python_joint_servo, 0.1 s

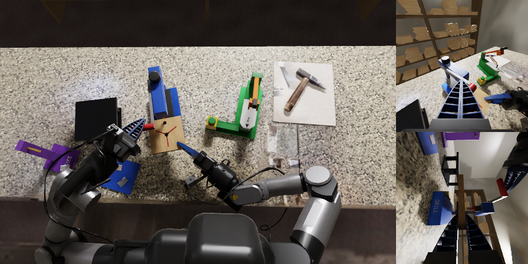R joints -66 -47 93 -122 54 49 -66, 383 113 113, 58 81 -1, 1 1 100, 14. L joints -1 64 36 -138 84 54 87, 413 223 283, 80 -54 -26, -56 -83 0, 0. Camera 147 1 1083, 28 5 -96, 2 -100 -4
right.servo_j([-1.150, -0.826, 1.624, -2.132, 0.941, 0.864, -1.153])
right.gripper.move(0.014)
left.servo_j([-0.023, 1.114, 0.632, -2.409, 1.467, 0.950, 1.513])
left.gripper.move(0.000)

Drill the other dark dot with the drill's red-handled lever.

right.servo_j([-1.145, -0.825, 1.629, -2.148, 0.940, 0.878, -1.167])
right.gripper.move(0.000)
